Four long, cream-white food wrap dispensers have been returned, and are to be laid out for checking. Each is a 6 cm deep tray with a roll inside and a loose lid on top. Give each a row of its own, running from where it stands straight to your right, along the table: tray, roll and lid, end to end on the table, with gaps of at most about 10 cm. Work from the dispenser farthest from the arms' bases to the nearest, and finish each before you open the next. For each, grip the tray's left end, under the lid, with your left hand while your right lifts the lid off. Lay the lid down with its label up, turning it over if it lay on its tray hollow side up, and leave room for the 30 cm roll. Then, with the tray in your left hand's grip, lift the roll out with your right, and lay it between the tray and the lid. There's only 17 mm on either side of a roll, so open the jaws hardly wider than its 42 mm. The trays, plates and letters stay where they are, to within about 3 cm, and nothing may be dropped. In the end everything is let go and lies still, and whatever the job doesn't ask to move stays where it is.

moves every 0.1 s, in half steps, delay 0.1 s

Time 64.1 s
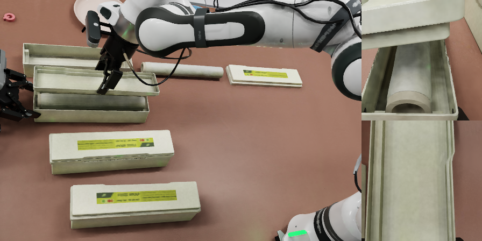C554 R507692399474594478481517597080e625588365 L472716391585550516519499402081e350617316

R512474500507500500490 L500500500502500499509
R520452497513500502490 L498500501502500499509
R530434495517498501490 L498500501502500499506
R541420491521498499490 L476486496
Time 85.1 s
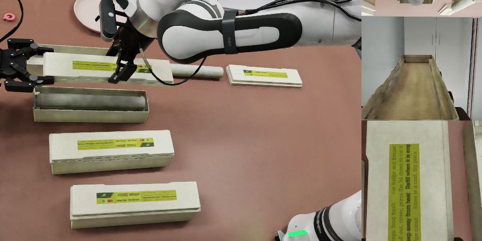C554 R512676400470595495481499598080e633572355 L482673393598499520480500598083e360593315

R503502501500500500460
R503502501500500500460
hold
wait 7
L500500500498500501514
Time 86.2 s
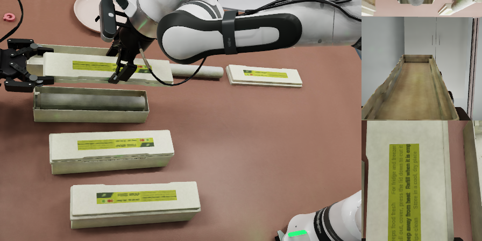C554 R512676400470595495481499598080e633572355 L482673393598499520480500598083e360593315

L500500500498500501506
L500500500498500501506
hold
R518494503 L479502497
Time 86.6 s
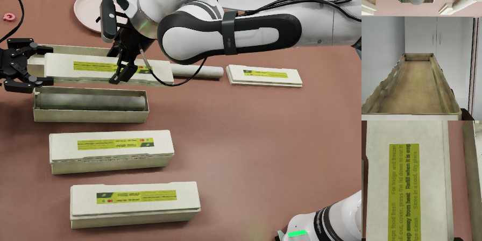C554 R513677400471596495482499598080e633572355 L482673393598499519481500598089e360593314

R539492506 L459506495
R567492510 L445506492
R593490513 L440504488
R591482507 L448506485
